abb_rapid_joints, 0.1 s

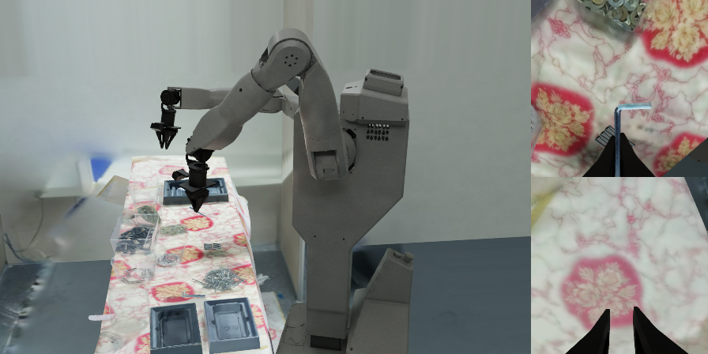R joints -96 -43 90 68 -13 -33 83, 752 -253 127, 12 19 -97, 98 -15 9, 18. L joints -8 155 -11 -128 123 33 17, 414 334 113, 11 -8 -99, -50 -87 1, 4. Torso joints -518. Base. Head 22 56. Camera -176 2013 866, 20 -92 -34, -98 -21 0
T_ROB_R: MoveAbsJ [-95.6,-43.5,90.1,68.4,-12.7,-33.1,83.1], vmax, fine, tool0;
T_ROB_R: g_MoveTo 18.1;
T_ROB_L: MoveAbsJ [-8.2,155.3,-10.9,-128.0,123.1,33.1,16.6], vmax, fine, tool0;
T_ROB_L: g_MoveTo 3.6;
Set_torso [-518.2];
Set_base [0.0,0.0,0.0];
Set_head [21.8,56.3];

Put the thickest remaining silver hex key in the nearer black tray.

T_ROB_R: g_MoveTo 17.9;
T_ROB_L: MoveAbsJ [-9.8,155.7,-7.0,-128.2,124.2,33.1,16.1], vmax, fine, tool0;
T_ROB_L: g_MoveTo 1.0;
Set_base [-0.1,0.0,0.0];
Set_head [21.8,56.4];
